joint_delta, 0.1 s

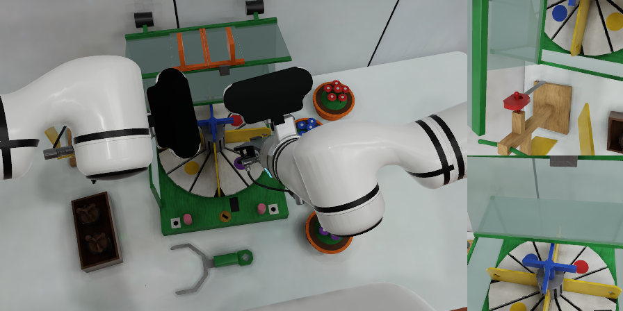R joints 71 93 -153 -103 35 78 98, 403 -61 162, 56 6 -82, 11 -99 0, 0. L joints -84 -79 159 93 -66 -79 -4, 419 182 198, 42 27 -87, -90 -4 -44, 3. Camera 103 35 782, 42 -8 -90, -19 -98 0

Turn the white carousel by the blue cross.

R517527496575484443463500 L525516530518535529548497
